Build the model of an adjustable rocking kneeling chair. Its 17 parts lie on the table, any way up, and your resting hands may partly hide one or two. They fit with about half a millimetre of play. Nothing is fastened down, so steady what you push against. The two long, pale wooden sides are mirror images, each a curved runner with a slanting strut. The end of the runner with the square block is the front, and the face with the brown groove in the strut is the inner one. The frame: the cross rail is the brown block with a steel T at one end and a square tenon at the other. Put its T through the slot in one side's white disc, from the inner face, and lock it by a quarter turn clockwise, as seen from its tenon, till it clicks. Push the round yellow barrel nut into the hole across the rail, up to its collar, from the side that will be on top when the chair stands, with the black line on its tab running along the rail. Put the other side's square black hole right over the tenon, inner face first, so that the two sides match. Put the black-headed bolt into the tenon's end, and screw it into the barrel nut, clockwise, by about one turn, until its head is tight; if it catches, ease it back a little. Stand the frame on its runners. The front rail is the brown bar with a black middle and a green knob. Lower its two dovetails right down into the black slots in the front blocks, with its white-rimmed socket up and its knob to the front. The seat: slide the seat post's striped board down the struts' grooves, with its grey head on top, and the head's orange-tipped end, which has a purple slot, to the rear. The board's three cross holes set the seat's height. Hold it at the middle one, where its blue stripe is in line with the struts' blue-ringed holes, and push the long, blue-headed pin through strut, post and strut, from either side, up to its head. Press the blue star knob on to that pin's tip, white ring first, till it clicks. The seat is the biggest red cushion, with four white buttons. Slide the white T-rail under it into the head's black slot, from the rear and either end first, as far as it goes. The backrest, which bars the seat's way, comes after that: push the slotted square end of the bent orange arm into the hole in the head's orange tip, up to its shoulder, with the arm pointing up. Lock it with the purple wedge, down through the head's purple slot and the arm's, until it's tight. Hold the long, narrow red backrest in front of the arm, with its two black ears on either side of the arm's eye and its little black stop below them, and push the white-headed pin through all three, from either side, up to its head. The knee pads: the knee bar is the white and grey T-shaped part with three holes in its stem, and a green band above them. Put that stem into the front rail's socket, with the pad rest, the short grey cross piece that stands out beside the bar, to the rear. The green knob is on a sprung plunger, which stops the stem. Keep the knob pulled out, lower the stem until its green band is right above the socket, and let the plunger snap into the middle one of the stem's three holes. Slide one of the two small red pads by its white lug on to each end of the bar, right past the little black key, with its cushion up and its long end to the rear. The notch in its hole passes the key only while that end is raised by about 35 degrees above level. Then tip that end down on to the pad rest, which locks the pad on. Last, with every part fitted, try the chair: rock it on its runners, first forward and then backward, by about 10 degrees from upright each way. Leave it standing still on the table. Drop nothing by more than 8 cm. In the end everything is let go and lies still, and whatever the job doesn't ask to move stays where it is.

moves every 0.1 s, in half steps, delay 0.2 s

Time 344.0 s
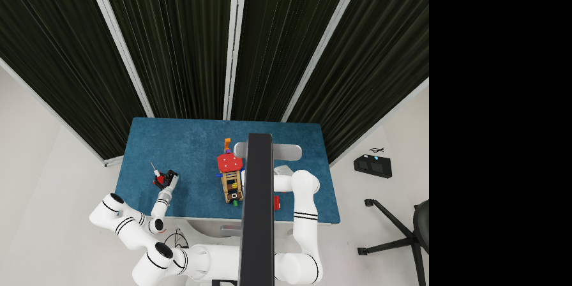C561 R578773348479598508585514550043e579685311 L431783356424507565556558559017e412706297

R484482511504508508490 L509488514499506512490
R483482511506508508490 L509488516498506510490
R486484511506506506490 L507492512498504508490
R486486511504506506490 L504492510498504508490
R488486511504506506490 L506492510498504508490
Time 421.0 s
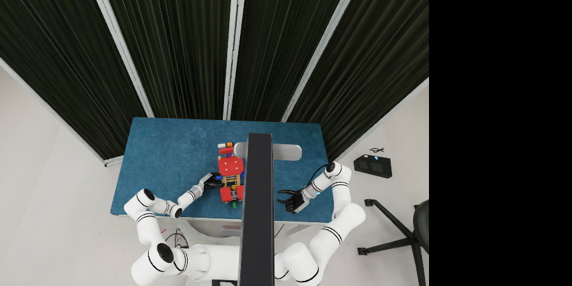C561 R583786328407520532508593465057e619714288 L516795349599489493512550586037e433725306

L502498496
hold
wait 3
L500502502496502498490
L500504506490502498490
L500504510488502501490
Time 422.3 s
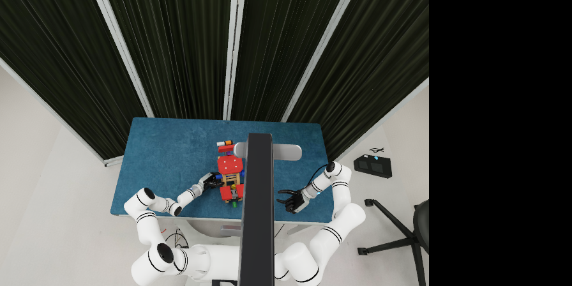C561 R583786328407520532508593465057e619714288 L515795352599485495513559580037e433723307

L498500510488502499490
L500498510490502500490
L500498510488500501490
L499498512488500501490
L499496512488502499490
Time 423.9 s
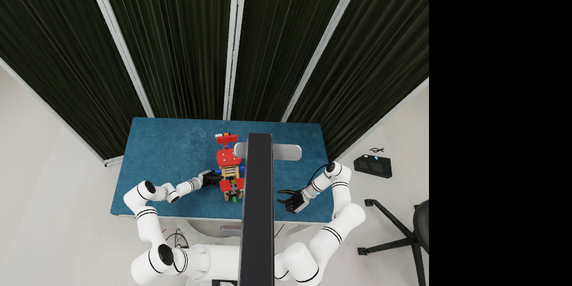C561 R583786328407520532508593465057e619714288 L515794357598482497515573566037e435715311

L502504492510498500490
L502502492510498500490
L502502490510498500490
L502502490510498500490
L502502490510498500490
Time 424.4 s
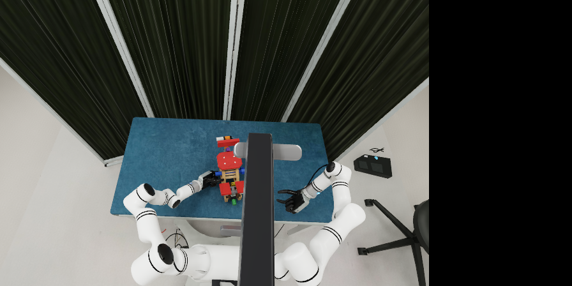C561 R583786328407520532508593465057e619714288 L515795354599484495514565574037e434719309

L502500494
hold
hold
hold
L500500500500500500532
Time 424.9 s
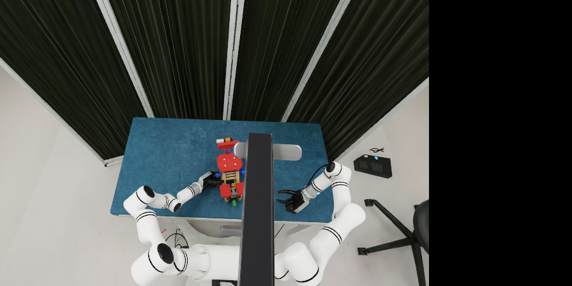C561 R583786328407520532508593465057e619714288 L515795353599484495514563577037e433721308

L500500500500500500532
L500500500500500500524
L500504496498502502506
L500504496
L498504498
L498504500
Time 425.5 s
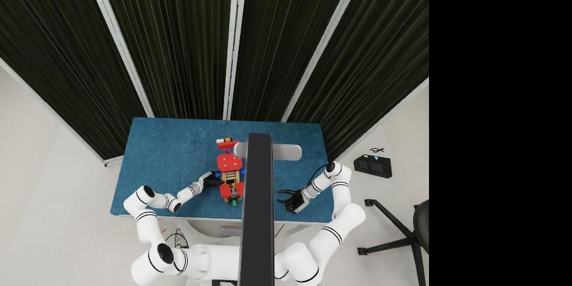C561 R583786328407520532508593465057e619714288 L516795353599484495514562577055e433721308

L498506498
L498506500
L496504500
L498504498
L476508499
L454512500
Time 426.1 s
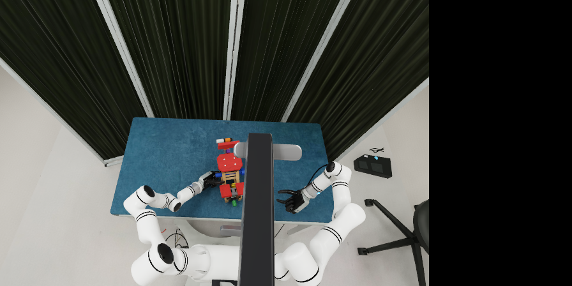C561 R583786328407520532508593465057e619714288 L516795353599484495514562577055e433720308

L432514501
L430508499
L426500500
L424494500
L434494499
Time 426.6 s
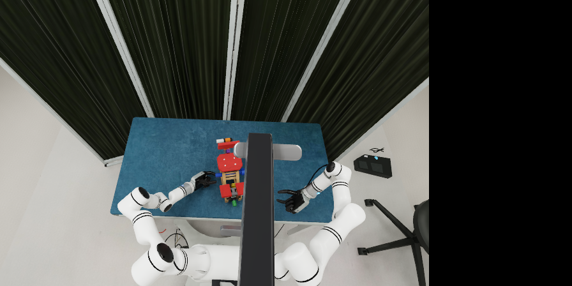C561 R583786328407520532508593465057e619714288 L500795354598483495515563576055e427718305

L434494497
L430492497
L430494499
L432492497
L428490495
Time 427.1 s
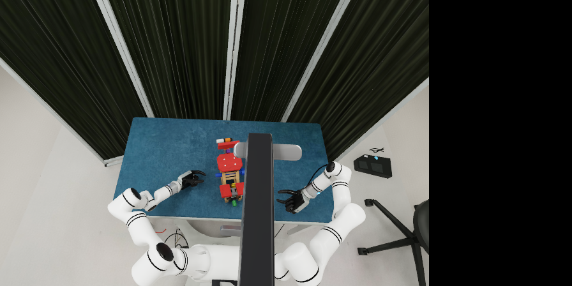C561 R583786328407520532508593465057e619714288 L484792354598483495515563576055e421714303

L430492497
L432492497
L432492497
L434494497
L460498496
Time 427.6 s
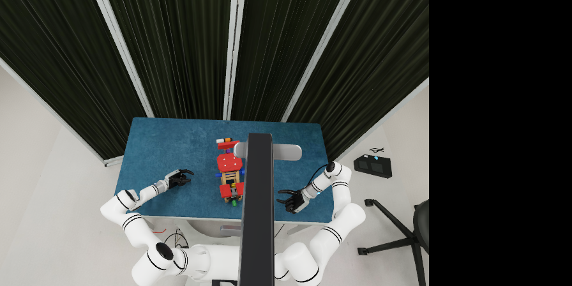C561 R583786328407520532508593465057e619714288 L469788354598483495515563577055e417713301

L468498498
L466498498
L464500498
L472500497
L478500499
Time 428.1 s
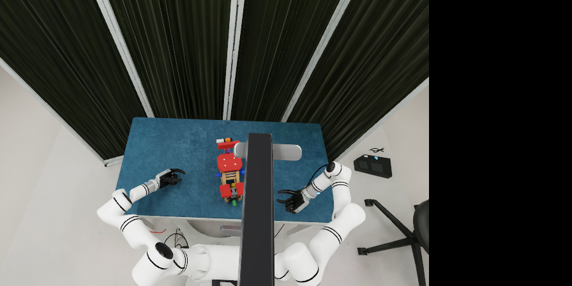C561 R583786328407520532508593465057e619714288 L460787353599484495514562577055e415713298

L480502497
L482504497
L482504497
L482502499
L486502499
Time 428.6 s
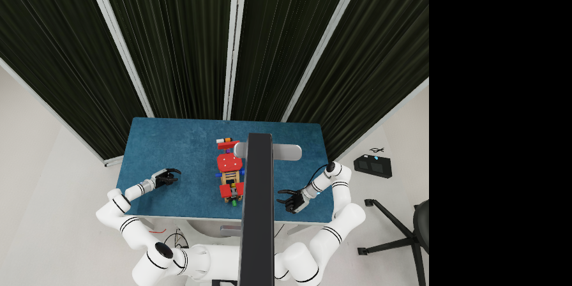C561 R583786328407520532508593465057e619714288 L456786353599484495514562577055e414714297

L492504498
L496504496
L496504498
L496504498
L496504500
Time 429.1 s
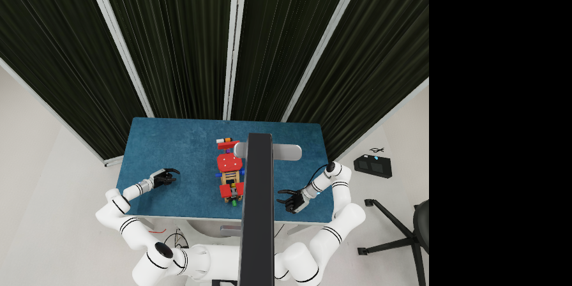C561 R583786328407520532508593465057e619714288 L454786353599484495515563577055e414715297

L496504500
L496504500
L496504500
L496504500
L496504500
L496502500
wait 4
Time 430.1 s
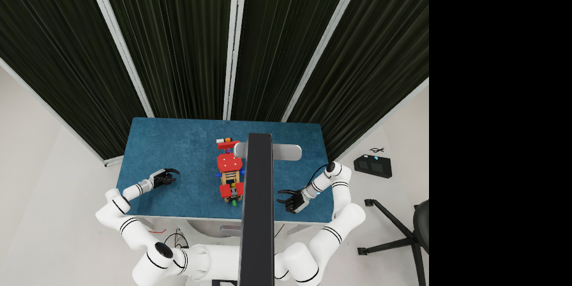C561 R583786328407520532508593465057e619714288 L454786353599484495514563577055e414715297

hold
hold
hold
hold
hold
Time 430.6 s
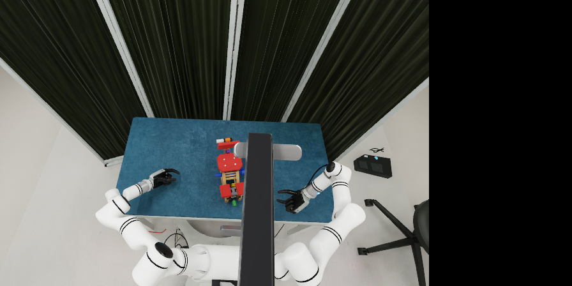C561 R583786328407520532508593465057e619714288 L454786353599484495514563577055e414715297

hold
hold
hold
hold
hold
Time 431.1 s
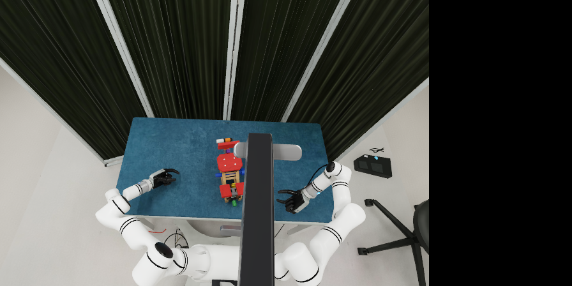C561 R583786328407520532508593465057e619714288 L454786353599484495514563577055e414715297

done
